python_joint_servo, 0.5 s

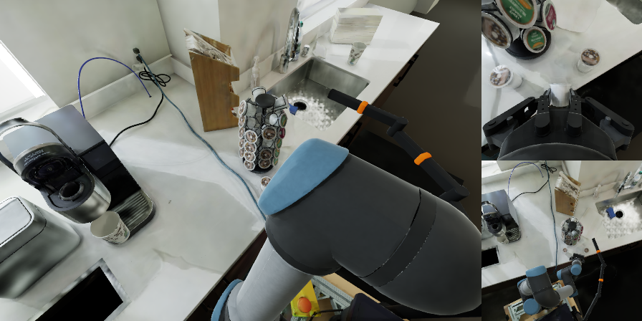R joints -272 -69 134 -173 -66 -51, 217 -492 33, 39 -30 -87, -61 -79 0, 36. Camera 151 1 817, 33 -47 -82, -81 -58 0
arm.servo_j([-4.745, -1.205, 2.336, -3.025, -1.156, -0.884])
arm.gripper.move(0.036)

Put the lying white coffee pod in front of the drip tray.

arm.servo_j([-4.661, -1.458, 2.406, -2.875, -1.185, -0.799])
arm.gripper.move(0.000)
